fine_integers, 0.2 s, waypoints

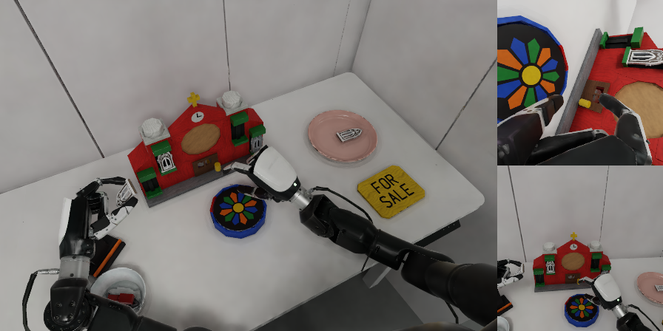R 534 -47 87, 58 54 -61, 51 34 79, 46, tips -10 116 178, -8 185 179, -9 118 108, -35 125 113, -59 129 105. L 534 181 207, 13 -99 -3, 94 11 32, 31, tips 8 123 181, 8 176 179, 12 122 112, 39 125 116, 64 129 106. Camera 92 140 789, 53 -28 -80, -46 -89 0
53438,-4743,8745,11369,23079,11836,4599,-970,11647,17833,-788,18475,17879,-881,11831,10813,-3454,12527,11300,-5876,12884,10547,53444,18084,20711,12942,10569,-8580,3074,812,12277,18071,790,17625,17866,1177,12154,11205,3901,12514,11551,6399,12899,10574

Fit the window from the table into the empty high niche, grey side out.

51980,-3981,9156,12744,23547,13727,5336,-957,11719,17823,-775,18386,17871,-881,11831,10813,-3454,12527,11300,-5876,12884,10547,49808,13350,21509,12531,8650,-9799,1479,816,12252,18076,790,17626,17866,1177,12154,11204,3901,12514,11551,6399,12899,10573
